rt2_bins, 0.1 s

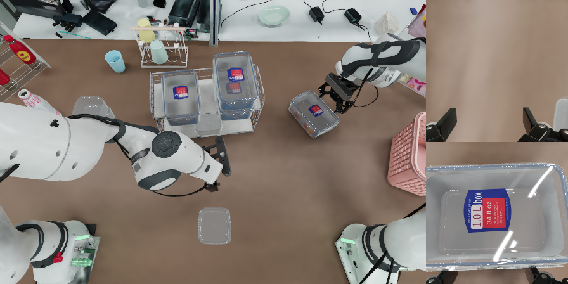R 558 -487 35, -17 30 -94, 85 52 1, 88. L 235 -1 98, 7 -33 -94, -98 -21 0, 88. Camera 1 4 909, 40 1 -91, 1 -100 0

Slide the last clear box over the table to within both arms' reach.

0 122 142 128 128 128 140 2 128 128 128 128 128 128 2
